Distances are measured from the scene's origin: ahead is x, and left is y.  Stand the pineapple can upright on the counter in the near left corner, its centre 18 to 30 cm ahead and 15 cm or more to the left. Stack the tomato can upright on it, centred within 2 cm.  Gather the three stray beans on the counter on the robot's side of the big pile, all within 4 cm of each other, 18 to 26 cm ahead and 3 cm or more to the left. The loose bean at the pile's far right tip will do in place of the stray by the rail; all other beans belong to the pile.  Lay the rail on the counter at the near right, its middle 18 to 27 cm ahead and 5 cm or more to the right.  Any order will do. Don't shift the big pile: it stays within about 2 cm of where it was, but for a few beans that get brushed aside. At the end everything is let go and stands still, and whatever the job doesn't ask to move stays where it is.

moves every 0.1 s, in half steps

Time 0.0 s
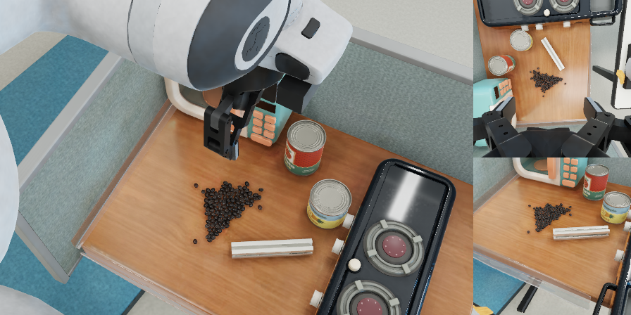C558 R503630347501600503448503415085e442549242

R495520507500504500460
R489540514500508500460
R482560522500510500460
R482562527500510500460
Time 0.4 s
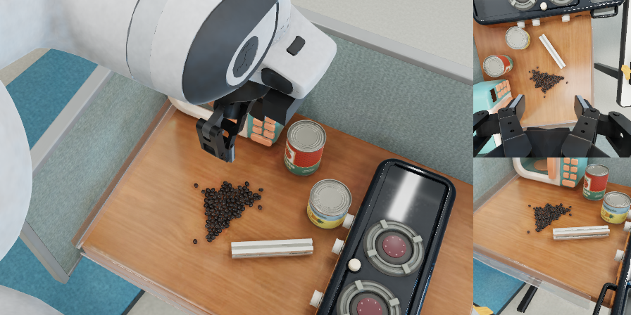C558 R501638349501600503443503418057e443548245

R484560526500512500467
R483560524500512500476
R483562524500512500486
R481562525501512502495
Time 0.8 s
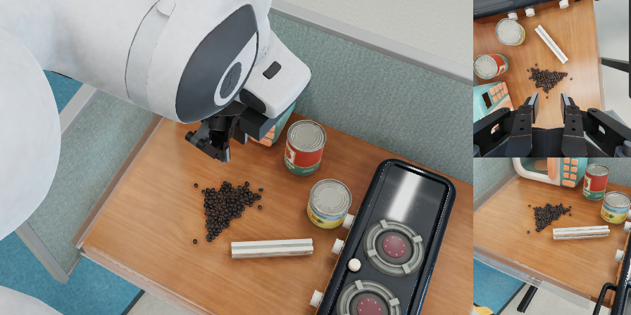C558 R497651354501600502436503423029e446545253

R484562526499512503500
R483562524498510501500
R484560526500510500500
R481560525502512499500
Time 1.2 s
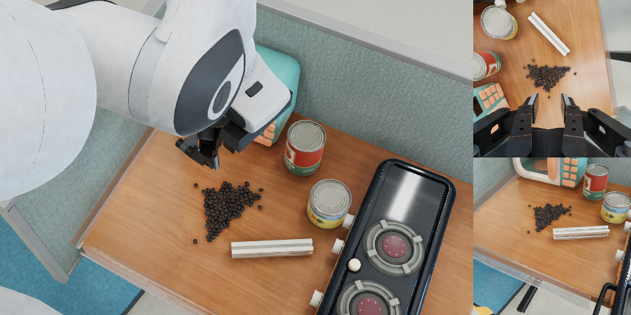C558 R494663358501600501430502429029e451542264

R483560524500512500500
R483562524500512500500
R484560526500512500500
R484560526500512500500
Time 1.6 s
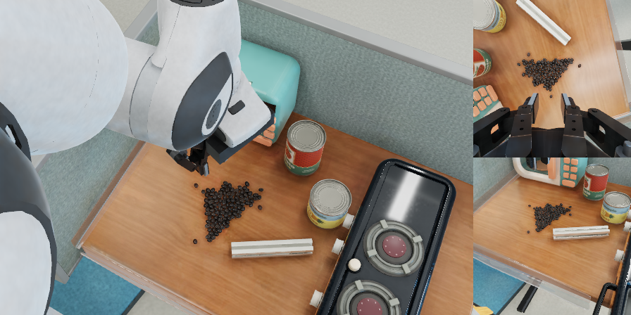C558 R490676363501600501424501435029e457541276

R483560524498510501500
R485560525500510500500
R487562524500512500500
R485560525500512500500
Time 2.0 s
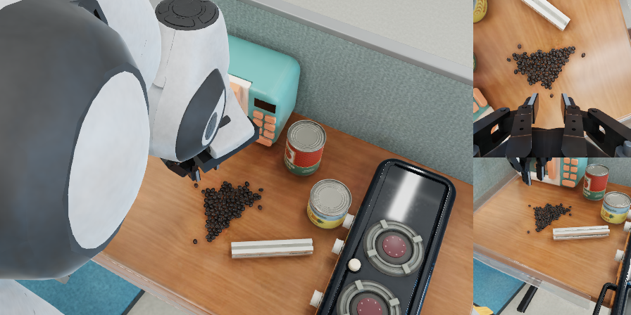C558 R486688367500600501419500442029e463542289

R491536518500506500500
R494530516500506500500
R495528512500508500500
R489540514
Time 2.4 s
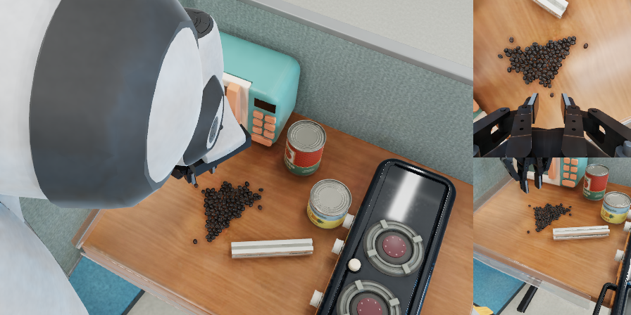C558 R485694369500600500416500446029e468544297

R493528512500504500500
R496516511
R497512508499504498500
R495520507
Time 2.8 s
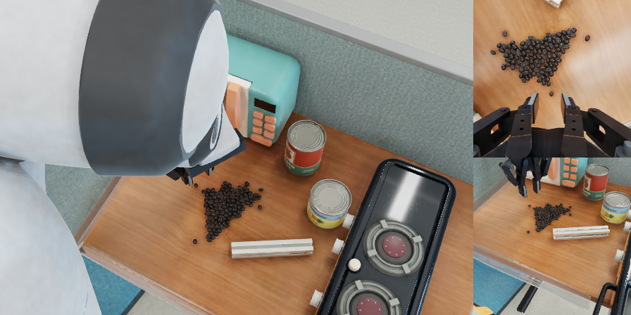C558 R483699371500600500415500448029e471547302

R497520508
R497514508500502500500
R497512508500504500500
R497514508
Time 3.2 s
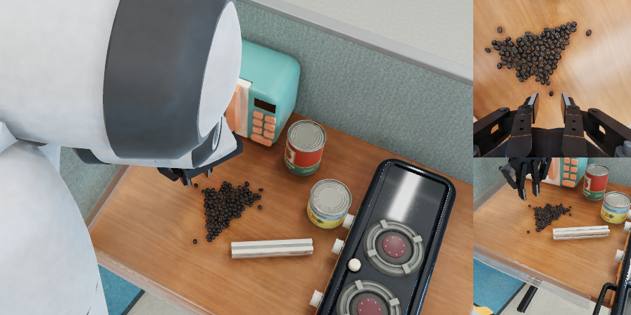C558 R482702372500600500414500450029e472548306

R498512505
R499508503
hold
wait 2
R499506503500502500491
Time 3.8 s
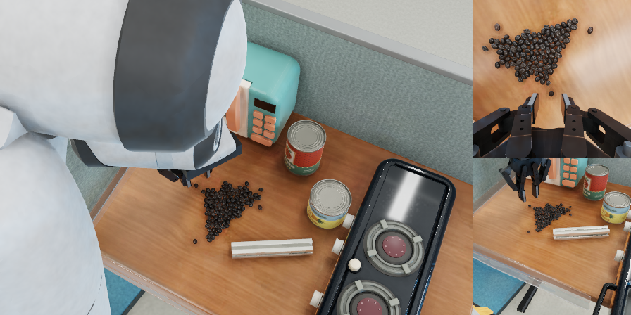C558 R482703372500600500413500450028e473549307

R499512503500502500491
R498512501500500500494
R498512501
R498512501
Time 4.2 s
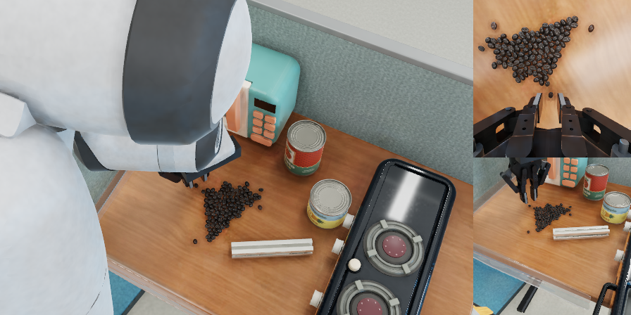C558 R482705373500600500413500450020e474550309

R496512502
R499514503
R501514502
R501512502
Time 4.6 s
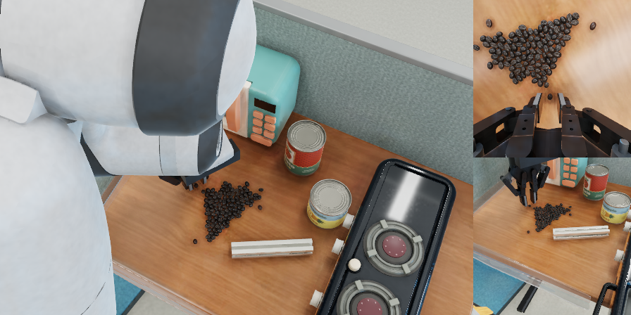C558 R482708373500600500413500450020e474551312

R501508502
R501504502
R500504500
R500506500
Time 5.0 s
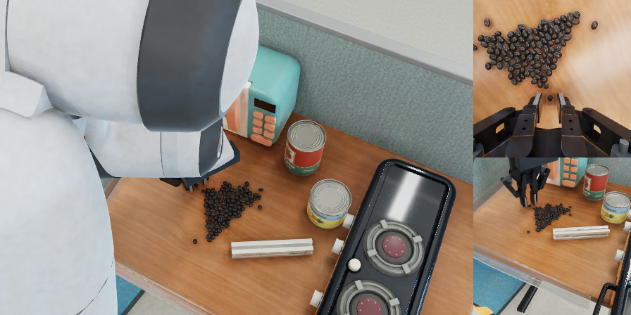C558 R482709373500600500413500450020e475552313

R500506500
R501506502
R498506501
R499506503
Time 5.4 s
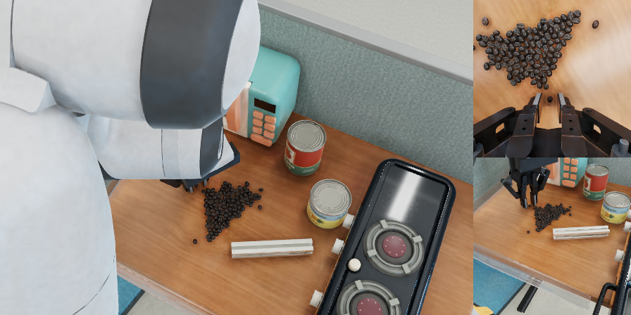C558 R482710373500600500413500450020e475553313

R500504500
R501504502
R500500500
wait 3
R500500500500500500480
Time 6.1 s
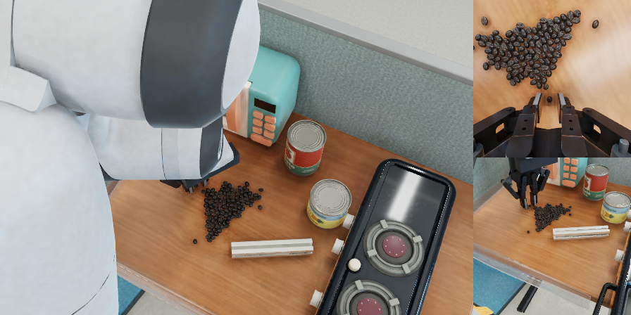C558 R481710373500600500413500450018e475553314

R500500500500500500480
R503500501500500500484
R503500501500500500493
R500502500500500500494
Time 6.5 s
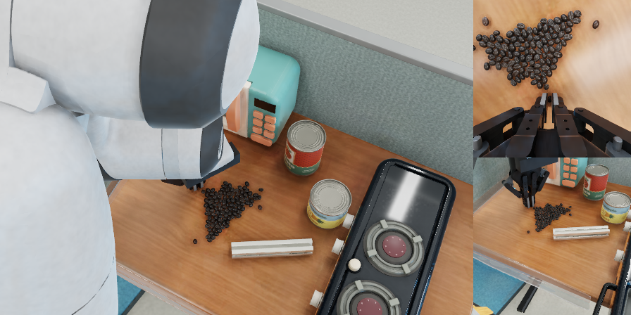C558 R482710373500600500413500450006e475552313

R498500501500500500494
R498494501
R498486501
R499472498
R500464496
R500476496
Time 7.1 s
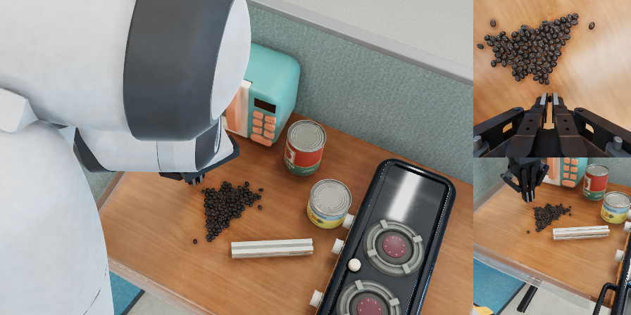C558 R481705373501600500413500450006e473550310

R500492496
hold
hold
hold
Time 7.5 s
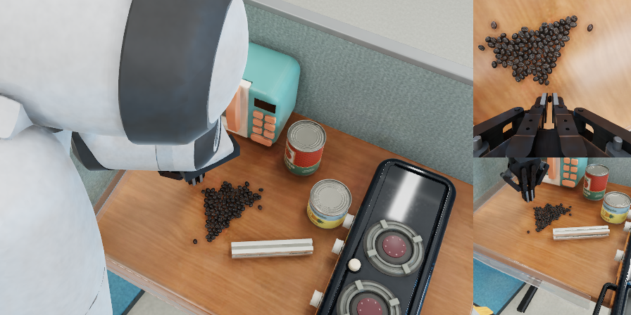C558 R482705373500600500413500450006e473550308

hold
R494500478497510499494
R490500456495520498494
R484498439492528497494
R483494437492530497494
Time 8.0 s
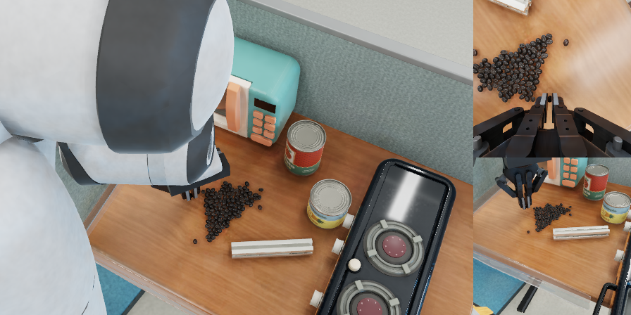C558 R480705365501600496408499462006e471548306

R485496436490530498494
R486498435491530500494
R485498436493530499494
R484498439492528497494
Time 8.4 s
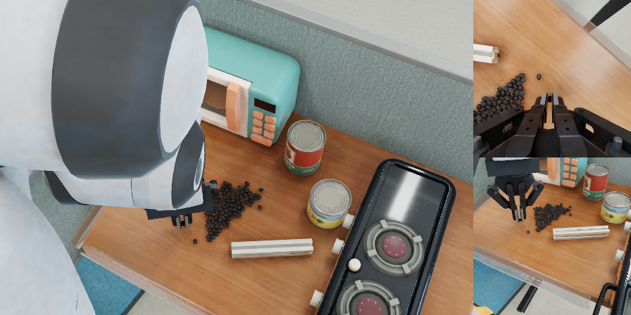C558 R476705351500599489401498486006e468546300

R489498463495516498494
R492498470495514498494
R494498470496518500494
R490498461495518498494
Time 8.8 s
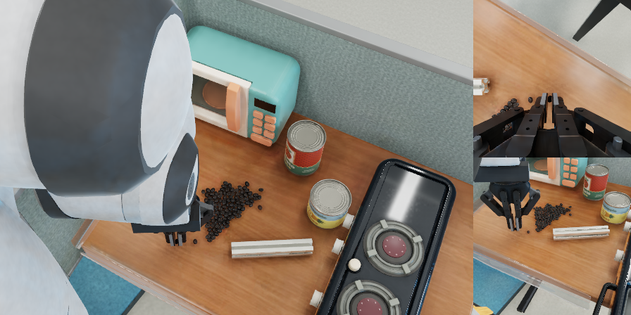C558 R475705343499599485400499499006e466545297

R491496473497512499494
R495504485499506498494
R497510488499506498494
R497514488
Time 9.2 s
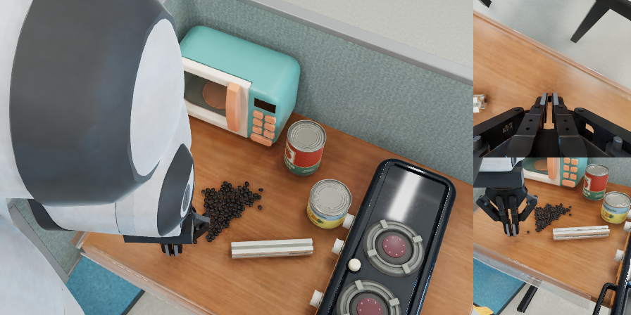C558 R473706340499599485400500504006e466544296

R497514490498504501494
R498512492
R499512494498504501494
R500510496
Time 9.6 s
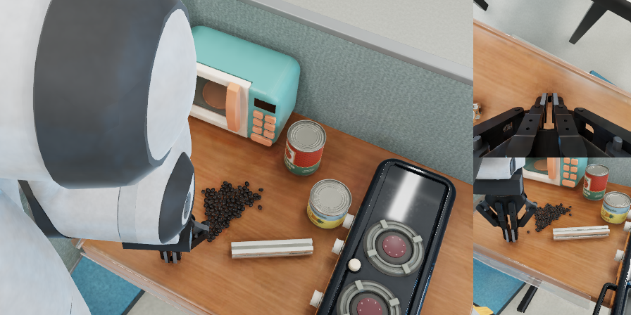C558 R473708338498599484400499507006e467545299

R501506497
hold
R500500500499500498514
R500500500499500498514
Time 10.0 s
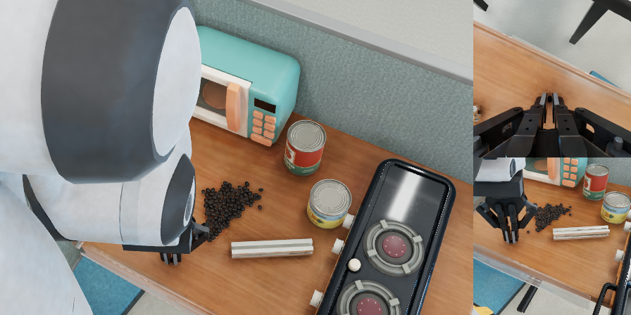C558 R473709338498599483400499507012e467545300

R500500500500500500513
hold
hold
hold
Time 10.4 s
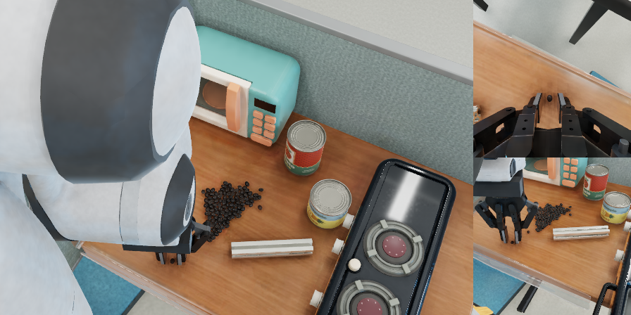C558 R473709338498599484400499507020e467545300

hold
R500486500502516499500
R501470502504532498500
R510468506505536497509
R518478514505536497509
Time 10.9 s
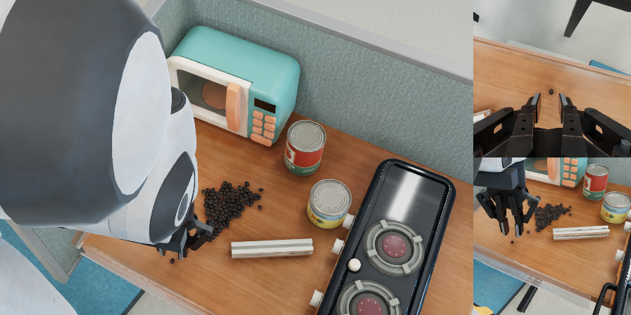C558 R474704339497599487404500528026e464543293

R524496517504532498505
R522500518503526501500
R516500514502522499500
R508500507502512499500
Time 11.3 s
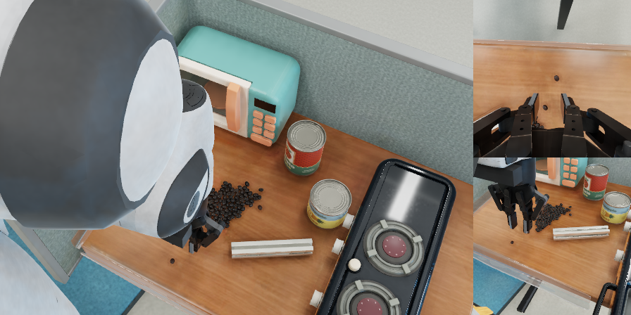C558 R478703342495599489411500545029e466543294

R507500505502510499500
R510500506502512499500
R513500509503514501500
R512500510503514501500
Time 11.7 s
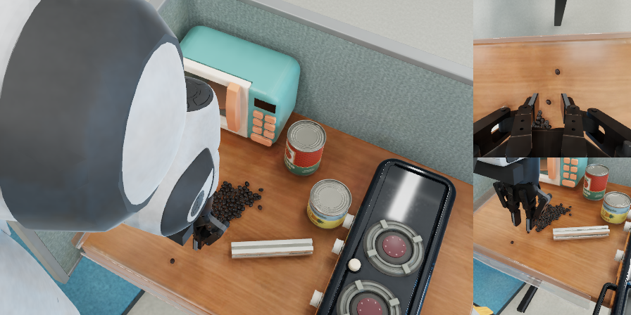C558 R480703344495599491415500553029e466544294

R512502510502514499500
R507502505502508499500
R504502503
hold
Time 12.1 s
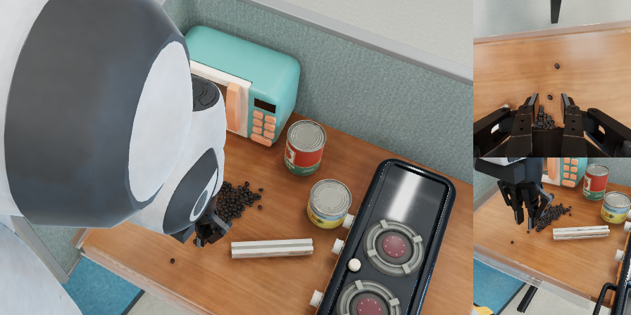C558 R482703345494600492418500557029e467544295

hold
hold
R500506500500496500492
R499512498500494500492
R499512498500494500495
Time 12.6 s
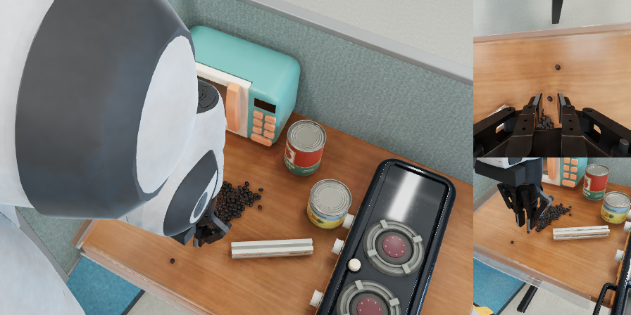C558 R481704345495600492416500555020e468544296

R500512500500494500500
R501512502500492500500
R503510501
R503512501
